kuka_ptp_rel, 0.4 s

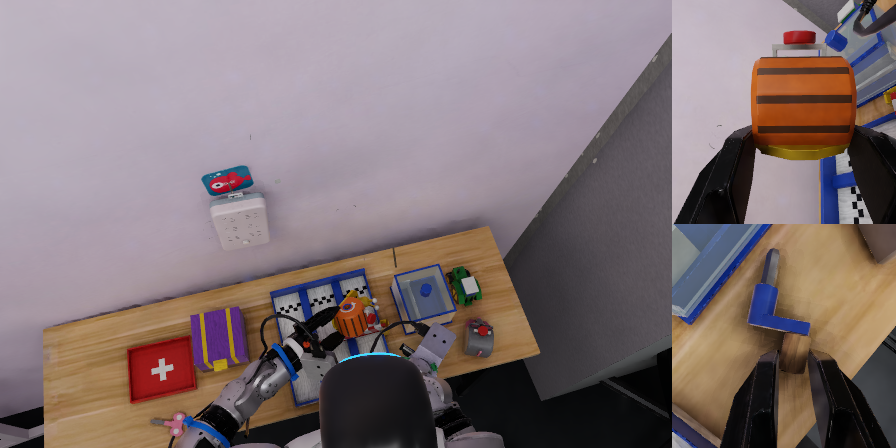R joints -2 -9 19 -4 63 25 -71, 218 -148 19, 37 -31 -88, -61 -79 2, 16. L joints -13 41 -39 -6 26 -17 -1, 263 26 170, 61 -78 -17, -50 -21 -84, 50. Camera -32 31 1159, 44 -1 -90, -5 -100 -1

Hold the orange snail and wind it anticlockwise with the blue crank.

R: PTP_REL {A1 2.00, A2 -4.83, A3 -1.53, A4 -16.26, A5 10.17, A6 10.49, A7 -8.68}
R: GRIP(0.0)
L: PTP_REL {A1 -4.09, A2 4.60, A3 -0.22, A4 -6.41, A5 8.59, A6 5.27, A7 -7.66}
L: GRIP(6.9)
